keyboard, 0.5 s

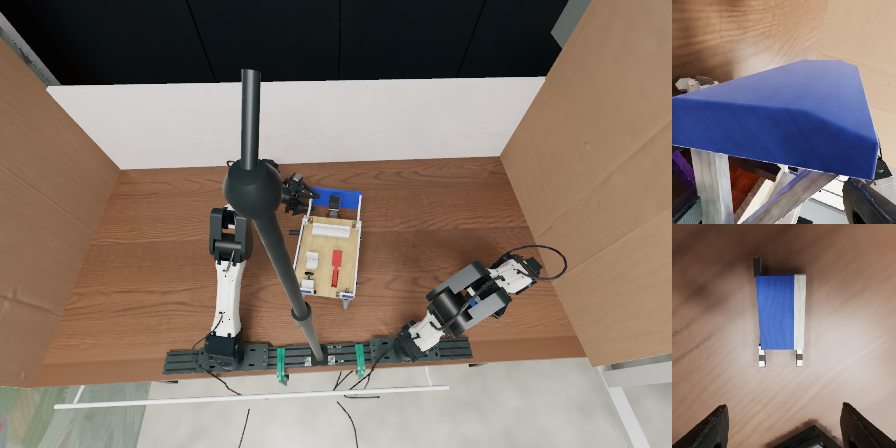R 432 941 279, -2 100 -4, 79 -1 -61, 56. L -72 885 621, 95 32 -5, 32 -93 16, 62. Camera 1010, 0 86 52, 100 0 0

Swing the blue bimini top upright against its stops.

L> a3 r14 s8 i17 e5 x1
